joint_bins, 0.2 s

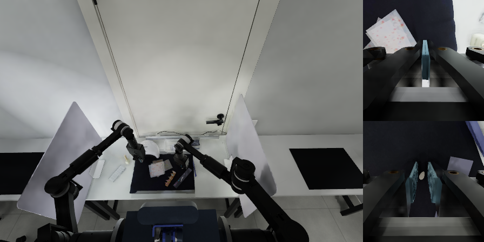R joints -13 112 -20 71 78 76, 518 -50 18, 15 -9 -98, -51 -86 0, 14. L joints -3 63 -66 90 -88 -24, 512 239 136, 7 -2 -100, 25 97 0, 0. Camera -67 -33 1206, 66 -1 -75, -1 -100 0

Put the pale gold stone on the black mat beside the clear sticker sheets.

128 128 128 128 128 128 22 128 128 128 128 128 128 0
